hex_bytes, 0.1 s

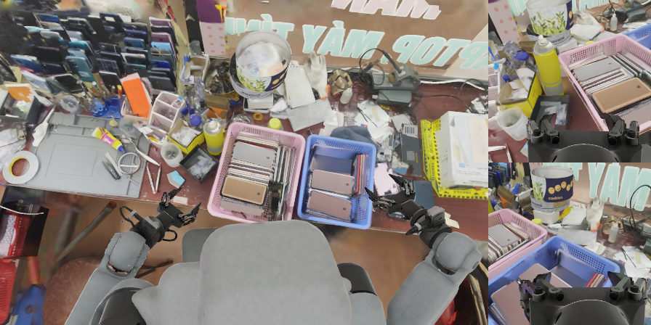R 414 1096 274, -37 58 73, 88 -2 47, 89. L -170 1115 231, 43 63 65, 79 8 -60, 76. Camera 1322, 0 96 29, 100 0 0

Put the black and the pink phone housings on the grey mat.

80080080080080080000085086D8607A87F984C27A
